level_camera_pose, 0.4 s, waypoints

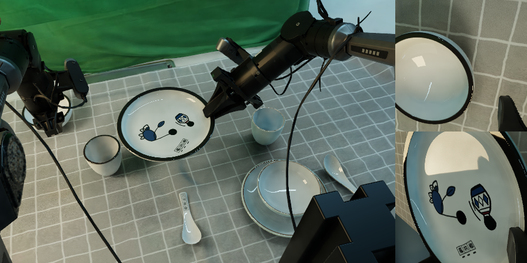R 28 513 472, -71 67 -20, 64 74 20, 9. L -300 552 478, -7 98 18, 42 19 -89, 33. Camera 661, 0 77 63, 100 0 0
R507628368429567480564574520009 L425638369493598518542519411033

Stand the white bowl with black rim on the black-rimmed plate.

R487632344437567461557574537000 L415639377493598520527522406032
